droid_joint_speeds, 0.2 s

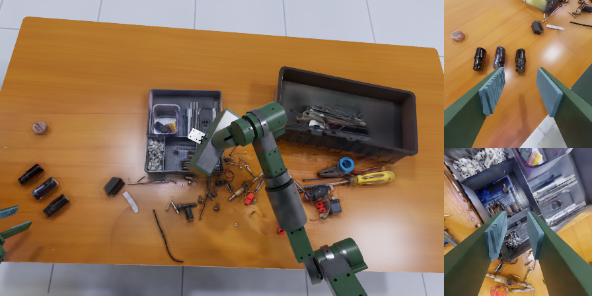R joints 142 -92 -110 -72 22 101 -33, 585 -108 80, 28 22 -93, 83 -54 12, 27. L joints -88 -64 102 -135 -41 83 15, 429 318 94, 43 -51 -75, -76 -65 0, 43. Camera 242 -58 918, 37 -12 -92, -9 -99 9

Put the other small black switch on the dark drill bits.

[-0.13, 0.02, 0.24, -0.25, -0.48, 0.28, 1.05, 0.69, 0.00, 0.00, 0.00, 0.00, 0.00, 0.00, 0.00, 0.50]
